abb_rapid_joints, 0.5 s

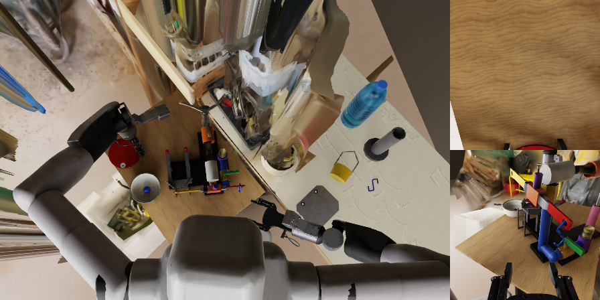R joints 33 83 -102 -119 32 -36 3, 202 -89 71, 33 91 -26, 94 -34 0, 52. L joints -77 50 107 -75 -37 48 -44, 449 324 -40, 0 0 -100, -85 -52 0, 67. Camera 46 10 1223, 30 -1 -95, 3 -100 1
T_ROB_R: MoveAbsJ [32.7,83.4,-102.0,-119.0,31.6,-35.8,3.4], vmax, fine, tool0;
T_ROB_R: g_MoveTo 51.7;
T_ROB_L: MoveAbsJ [-76.8,50.0,106.9,-75.4,-36.7,47.9,-44.2], vmax, fine, tool0;
T_ROB_L: g_MoveTo 66.9;

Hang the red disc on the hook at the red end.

T_ROB_R: g_MoveTo 51.9;
T_ROB_L: MoveAbsJ [-76.7,53.1,107.3,-77.0,-36.5,47.3,-43.8], vmax, fine, tool0;
T_ROB_L: g_MoveTo 66.2;
